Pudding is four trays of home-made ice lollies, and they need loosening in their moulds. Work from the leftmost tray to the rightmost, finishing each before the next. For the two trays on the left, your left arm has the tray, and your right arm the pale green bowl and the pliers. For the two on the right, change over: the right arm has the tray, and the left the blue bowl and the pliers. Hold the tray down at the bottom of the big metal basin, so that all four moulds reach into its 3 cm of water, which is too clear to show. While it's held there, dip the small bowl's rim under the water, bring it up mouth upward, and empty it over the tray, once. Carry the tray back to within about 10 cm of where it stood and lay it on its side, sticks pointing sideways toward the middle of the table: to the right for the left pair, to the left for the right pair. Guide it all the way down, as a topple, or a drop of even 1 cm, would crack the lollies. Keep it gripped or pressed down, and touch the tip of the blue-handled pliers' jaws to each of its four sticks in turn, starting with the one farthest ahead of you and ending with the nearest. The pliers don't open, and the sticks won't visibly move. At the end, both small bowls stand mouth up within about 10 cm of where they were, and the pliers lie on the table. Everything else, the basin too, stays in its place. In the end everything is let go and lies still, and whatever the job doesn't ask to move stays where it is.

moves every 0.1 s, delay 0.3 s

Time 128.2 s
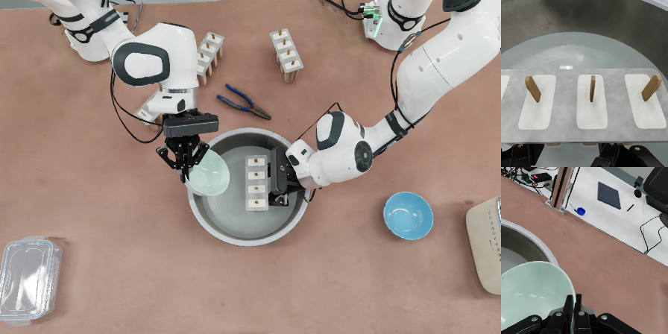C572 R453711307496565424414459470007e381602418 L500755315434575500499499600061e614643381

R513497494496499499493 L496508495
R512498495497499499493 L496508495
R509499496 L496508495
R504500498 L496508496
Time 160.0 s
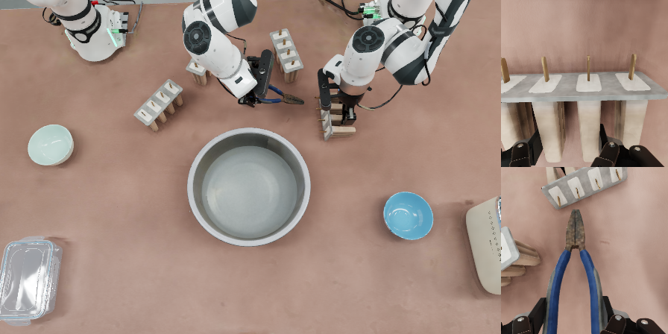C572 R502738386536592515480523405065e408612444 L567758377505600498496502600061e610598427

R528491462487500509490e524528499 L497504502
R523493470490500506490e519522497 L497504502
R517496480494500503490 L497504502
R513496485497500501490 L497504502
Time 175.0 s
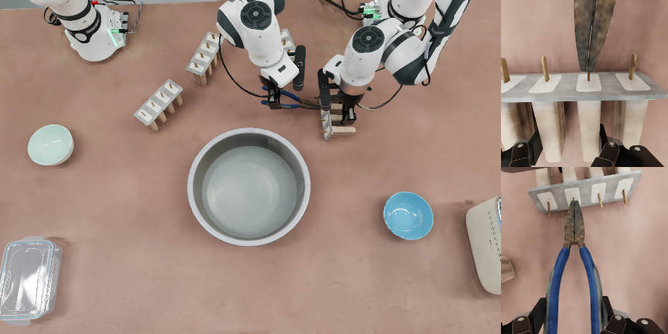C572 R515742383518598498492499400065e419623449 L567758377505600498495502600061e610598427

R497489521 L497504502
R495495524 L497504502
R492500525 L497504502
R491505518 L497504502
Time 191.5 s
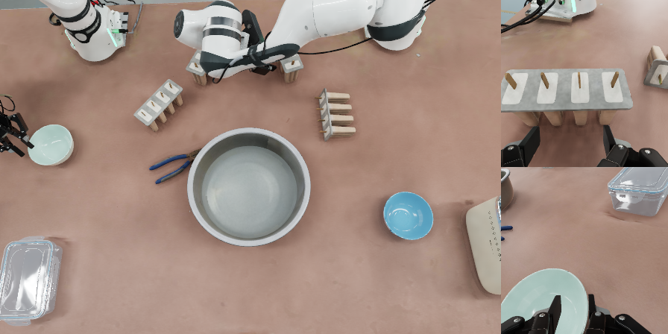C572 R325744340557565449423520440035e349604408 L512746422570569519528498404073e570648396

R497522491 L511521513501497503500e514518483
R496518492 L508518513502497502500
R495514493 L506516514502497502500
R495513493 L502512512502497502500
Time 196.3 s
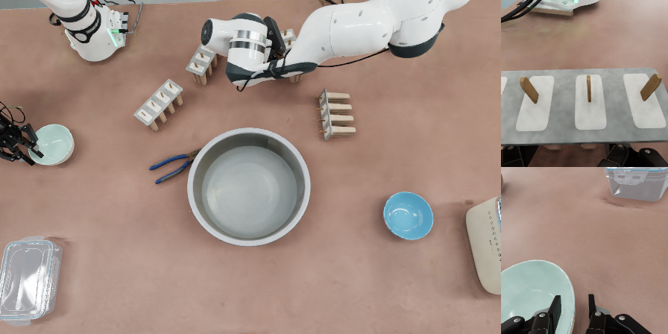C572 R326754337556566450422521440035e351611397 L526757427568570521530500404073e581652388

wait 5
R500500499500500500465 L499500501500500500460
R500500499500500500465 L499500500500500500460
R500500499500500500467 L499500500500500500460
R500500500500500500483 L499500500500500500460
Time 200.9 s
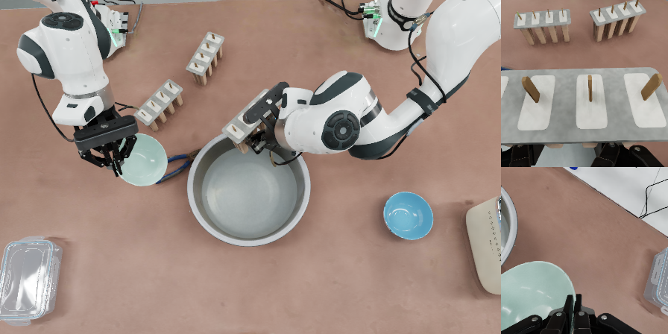C572 R417703310500583445418469453007e363594432 L498714341456582537565501576061e620629388

R569518484485504500493 L499553456506463508490
R560516485486504500493 L497553463505470507490
R542514486489504500493 L496548474504479506490
R528512487492503501493 L496544481503485505490
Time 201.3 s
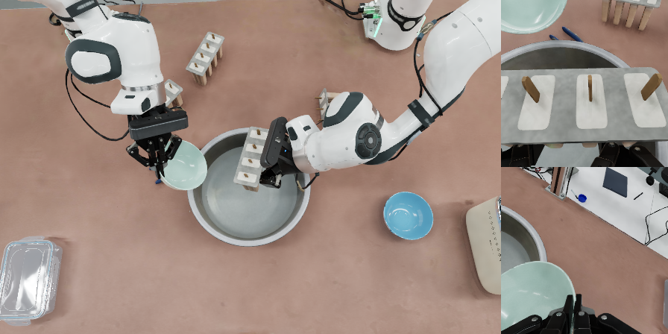C572 R442705309501572431416463460007e374598425 L499730322439579512523503597061e622633386

R514510489495503501493e514510486 L498537486503491504490
R505508490497502502493e507508488 L499531487502493503490
R500508491498502502493 L499524487502495502490
R498508491 L499519485501496502490
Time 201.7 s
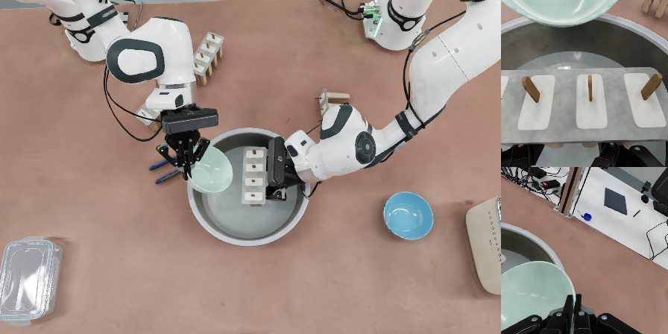C572 R456707308501564423415461466007e383601422 L498747317435576501503501600061e619641382

R497509492 L499514485500497502490
R498509493 L499512485499497502490
R500509494 L499511486499498502490
R501507495 L500510487
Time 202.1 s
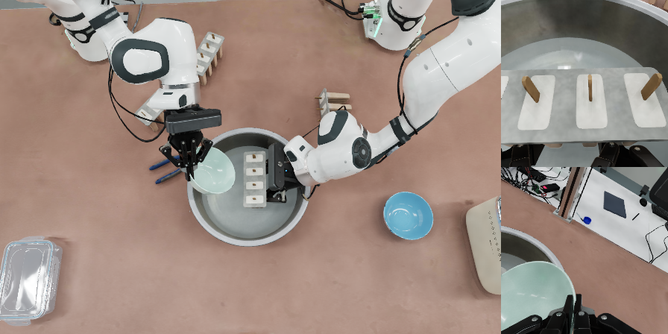C572 R456707307501563423415460466007e383602421 L499754317434575501501499600061e619646380

R501505496 L500508487
R501501498 L501509488
L501509488
R499498501 L501509489
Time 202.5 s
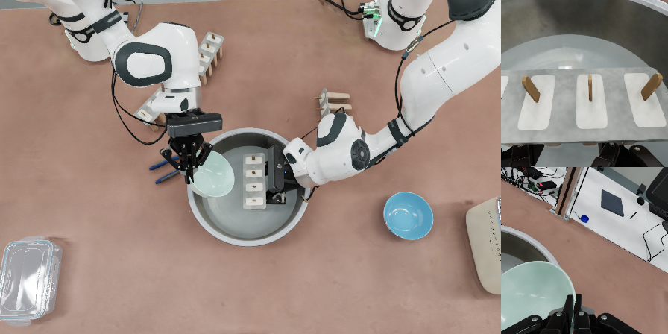C572 R456710305499563422415459468007e384603419 L498755317434575501500499600061e618647380

R499498502 L502509489
R498498502 L502509489
R498498502 L502509489
R498498502 L502508490
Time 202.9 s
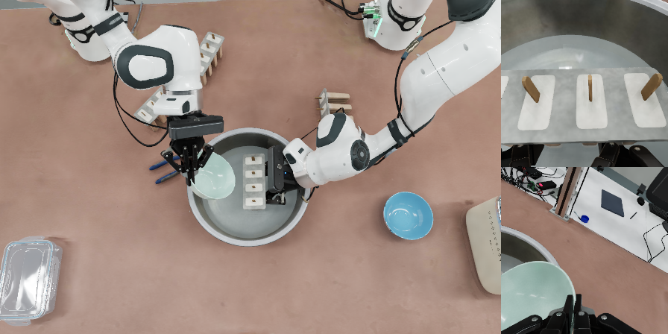C572 R457710305499563422415459468007e385604419 L498755317434575501500499600061e618648379

R498498502 L501508494
R498498502 L501508496
R498498502 L501507498
R498499502 L502507499
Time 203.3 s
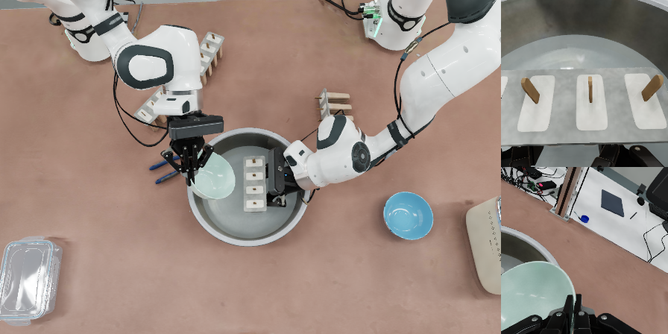C572 R457710305499563422415459468007e385604419 L498756314433574500499500600061e618649379

R498498502 L502507500
R498499502 L502507500
R498499502 L502507500
R498499502 L502507500
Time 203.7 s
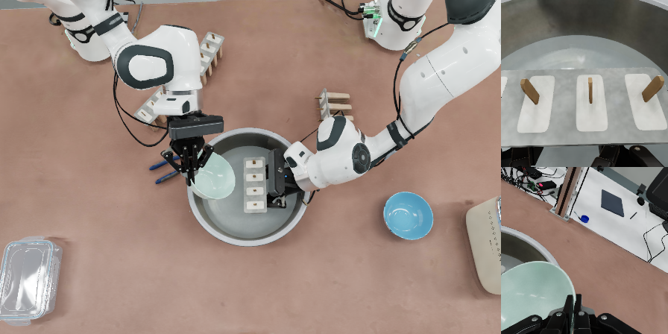C572 R457710305499563422415459468007e385604419 L498756314433574499499500600061e618649379

R498500502 L502507500
R499500502 L502507500
L502507500
L502507500
L502507500
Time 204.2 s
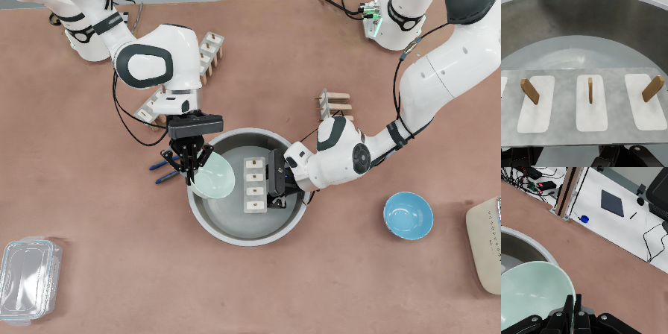C572 R456709305499563422415459468007e384603419 L498756314433574499499500600061e618649379

L502507500
R502503500500500502493 L502507500
R503506500499501503493 L502507500
R506516501498501508493 L502507500
R511525501497501512493 L502507500
R517538501497500515493 L502507501
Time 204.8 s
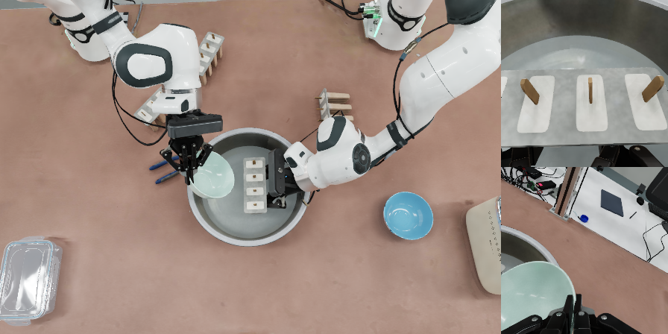C572 R456709305498563422415458468007e384603419 L498756314433574499499500600061e618649379

R522548499497500517493 L502507501
R525552495498499515493 L502507501
R527553492498499513493 L502507501
R525548490499499510493 L502507501
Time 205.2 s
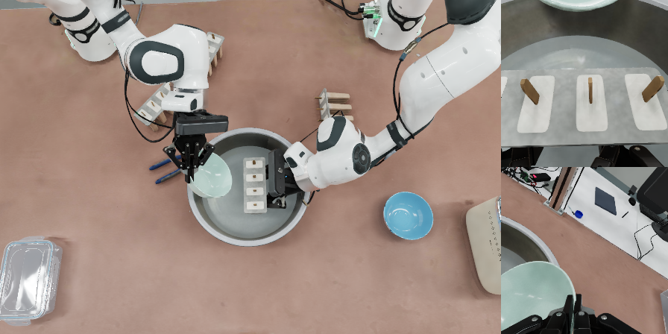C572 R456714308490560420419449472007e388605419 L498756314433574499499500600061e618649379

R522543490499499508493 L502507501
R519534490499499506493 L502507501
R516526491499499505493 L502507501
R513517494500499501493 L502507501
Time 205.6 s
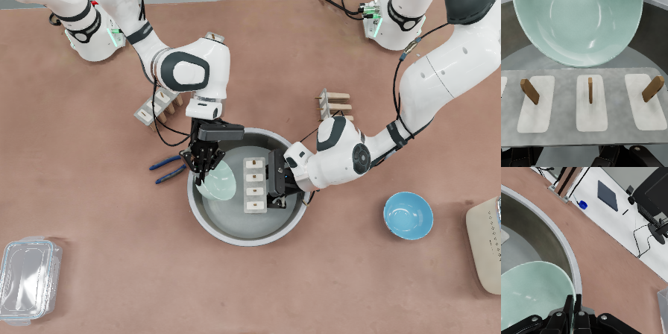C572 R460728309483556419426439473007e398613415 L498756314433574499499500600061e618649379

R510512496501499498493 L502507501
R505505498502501493493 L502507501
R502501500502502488493 L502507501
R496490500502503485493 L502507501
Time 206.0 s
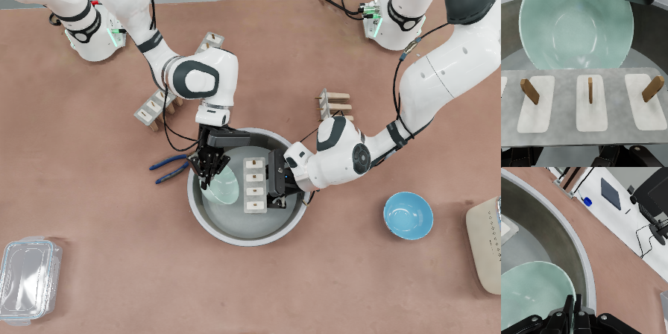C572 R462732308482556419427437473007e401616413 L498756314433574499499500600061e618649379

R489480500501504485493 L502507501
R484470498501505485493 L502507501
R482465497500506484493 L502507501
R484467496501505479493 L502507501
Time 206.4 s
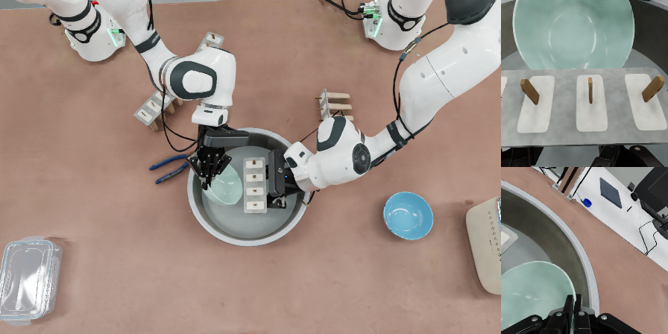C572 R463731308485557420421444475007e400615413 L498756314433574499499500600061e618649379

R486472496502505474493 L502507501
R490481495505504468493 L502507501
R493487495507503464493 L502507501
R498492495508503465493 L502507501
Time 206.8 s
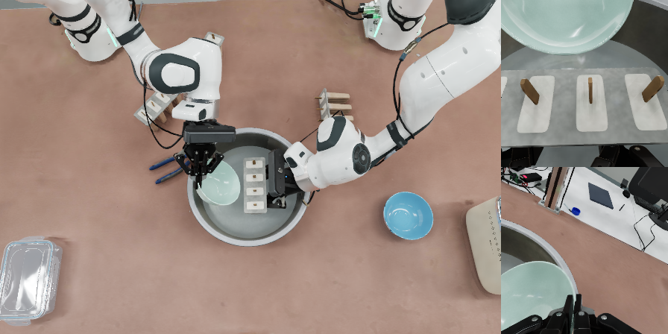C572 R459720305490559420411459481007e392609415 L498756314433574499499500600061e618649379

R502494495509503468493 L502507501
R507490497506502479493 L502507501
R513485498502501489493 L502507501
R519471499495500505493 L502507501
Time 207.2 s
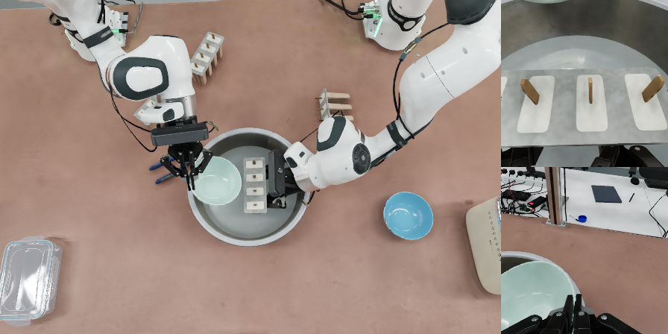C572 R456714303509564423402494483007e385605416 L498756314433574499499500600061e618649379

R523461501489499516493 L502507501
R527451504484500527493 L502507501
R530446508482500534493 L502507501
R532448510481500538493 L502507501
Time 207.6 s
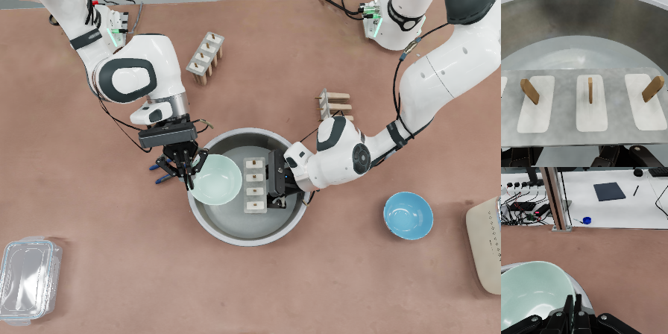C572 R457709302513563424401502484007e383604417 L498756314433574499499500600061e618649379

R533452510480500539493 L502507501
R535464510480500539493 L502507501
R539474510479500539493 L502507501
R545487509477499539493 L502507501
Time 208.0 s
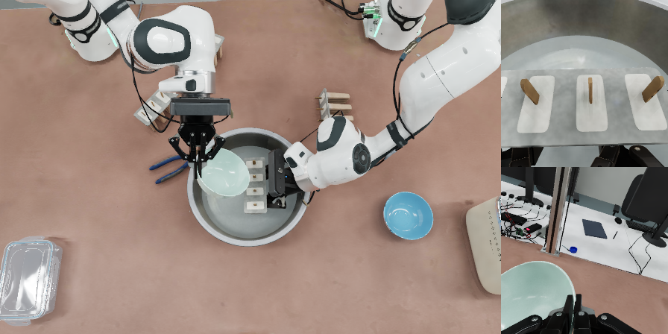C572 R465692305495545411407466488007e386602424 L498756314433574499499500600061e618649379

R551496509476498539493 L502507501
R553504510475498539493 L502507501
R553508511475498539493 L502507501
R547510508477499535493 L502507501
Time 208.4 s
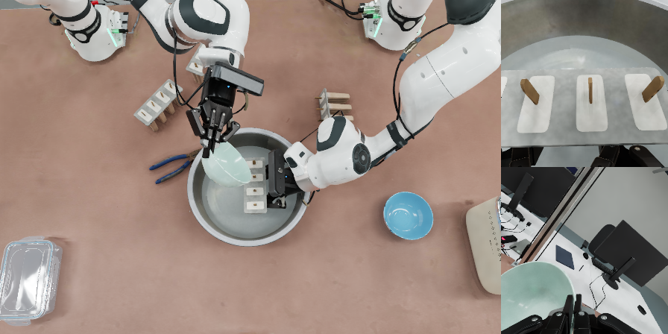C572 R473678312483516403427432502007e394605427 L498756314433574499499500600061e618649379

R541511506479500532493 L502507501
R531510501485500524493e535538494 L502507501
R524509499489501518493e526530495 L502507501
R516508496494501512493 L502507501
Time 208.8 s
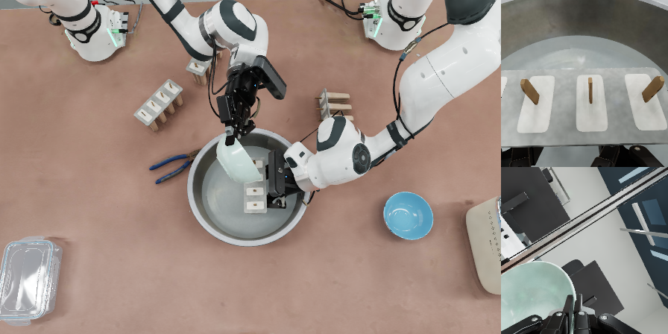C572 R485677318486483402454414521007e408615428 L498756314433574499499500600061e618649379

R511507496497502508493 L502507501
R509508496499502506493 L502507501
R508508496500502505493 L502507501
R508510496500501504493 L502507501
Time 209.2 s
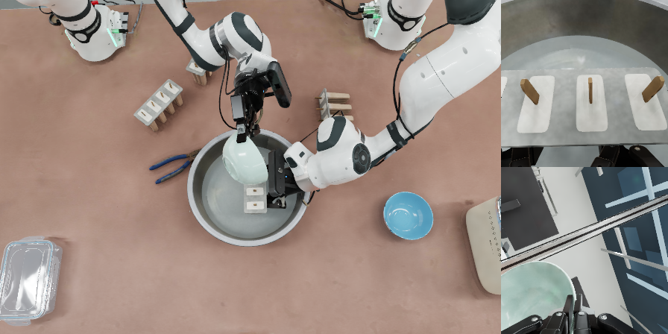C572 R490678319490470405467411532007e414621427 L498756314433574499499500600061e618649379

R507511496500501504493 L502507501
R507511497500501503493 L502507501
R505509497 L502507501
R504505498 L502507501
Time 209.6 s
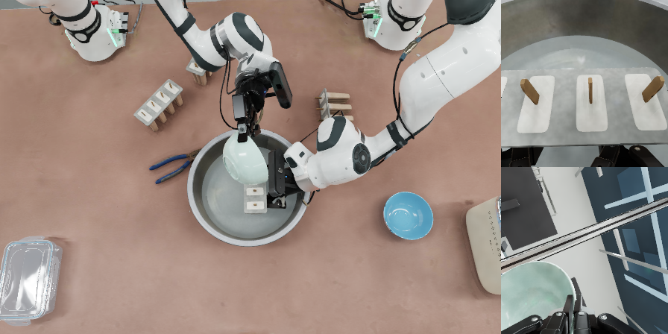C572 R491677319490469405469411533007e415622427 L498756314433574499499500600061e618649379

L502507501
R500498500 L502507501
R498497501 L502507501
R497498501 L502507501
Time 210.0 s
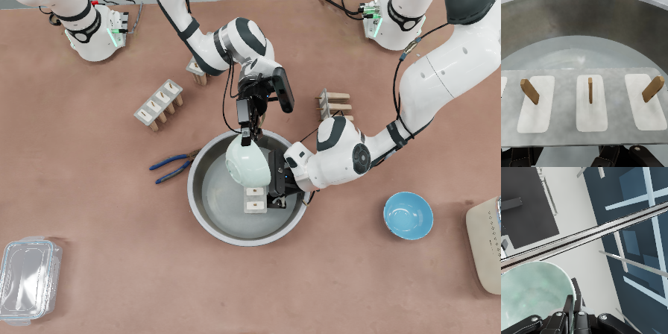C572 R493681318490468406471410533007e417625426 L498756314433574499499500600061e618649379

R497499501 L502507501
R497499501 L502507501
R497499501 L502507501
R497499501 L502507501
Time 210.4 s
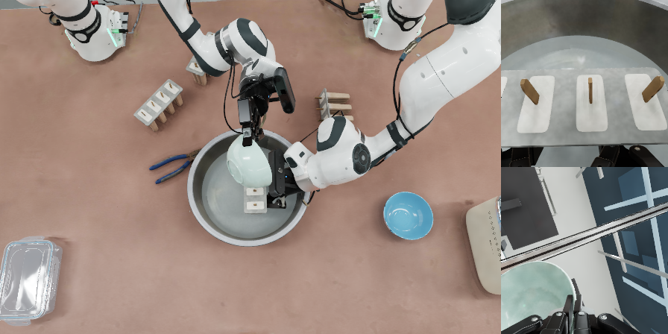C572 R493680318490468406471410534007e417625426 L498756314433574499499500600061e618649379

R497499501 L502507501
R497499501 L502507501
R497499501 L502507501
R497500501 L502507501
R497500501 L502507501
R497501501 L502507501
R498501501 L502507501
R499501501 L502507501
L502507501
L502507501
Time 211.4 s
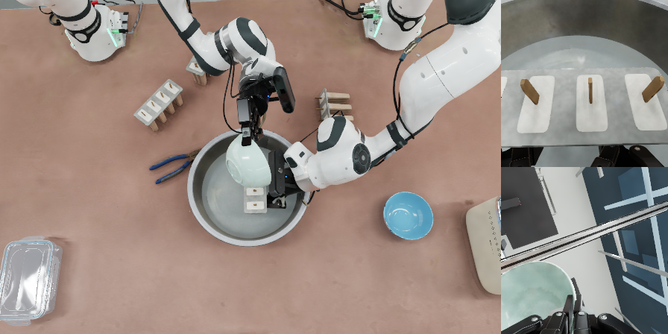C572 R492680318490468406471410533007e417625426 L498756314433574499499500600061e618649379

L502507501
L502507501
R496501498502500498493 L502507501
R492500496503500495493 L502507501
